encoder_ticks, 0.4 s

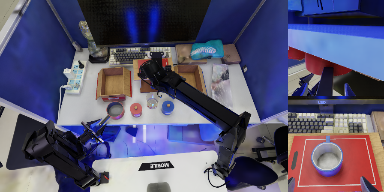R joints 42 112 106 -34 34 26, 473 -27 241, 82 -1 -57, -1 -100 0, 75. L joints 32 115 9 72 73 -146, 275 278 37, 71 -68 -18, 69 72 0, 40. Camera 36 48 833, 44 -2 -90, -7 -100 -2
2520,3326,3252,1661,2430,2347,75,2409,3352,2151,2867,2874,384,40

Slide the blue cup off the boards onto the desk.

2479,3419,3291,1736,2390,2307,74,2387,2853,2227,2269,2833,556,41
